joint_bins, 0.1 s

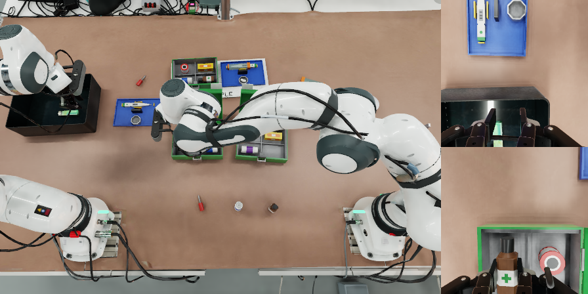R joints 57 54 14 -70 -7 124 -21, 273 179 61, -10 5 -99, 100 1 -10, 27. L joints -17 -10 24 -151 6 140 91, 412 578 150, -3 -2 -100, -100 -3 3, 35. Camera -99 25 1034, 35 1 -94, 0 -100 -1

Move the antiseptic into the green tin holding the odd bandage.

123 115 129 109 129 134 127 1 122 127 121 125 126 129 117 98
